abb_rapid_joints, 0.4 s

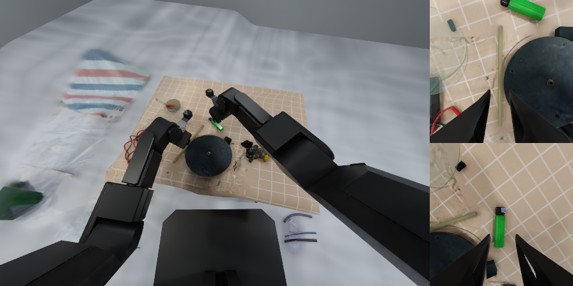R joints -42 -1 40 -49 -23 11 66, 667 4 55, 25 20 -95, 65 -76 2, 45. L joints 13 -10 -12 88 16 -20 -78, 542 150 56, 31 -19 -93, -53 -85 0, 33. Torso joints 140. Base. Camera 215 26 592, 50 -1 -86, -1 -100 0
T_ROB_R: MoveAbsJ [-42.3,-0.9,39.8,-48.6,-23.1,11.0,65.7], vmax, fine, tool0;
T_ROB_R: g_MoveTo 45.0;
T_ROB_L: MoveAbsJ [12.5,-10.1,-11.7,88.3,15.7,-20.2,-78.0], vmax, fine, tool0;
T_ROB_L: g_MoveTo 32.8;
Set_torso [140.0];
Set_base [0.0,0.0,0.0];

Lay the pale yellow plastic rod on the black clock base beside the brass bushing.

T_ROB_R: MoveAbsJ [-36.8,10.2,35.3,-68.6,-28.4,12.3,75.8], vmax, fine, tool0;
T_ROB_R: g_MoveTo 46.3;
T_ROB_L: MoveAbsJ [5.1,-16.2,-11.5,93.3,18.5,-19.9,-72.6], vmax, fine, tool0;
T_ROB_L: g_MoveTo 23.9;
Set_base [0.0,0.0,0.2];
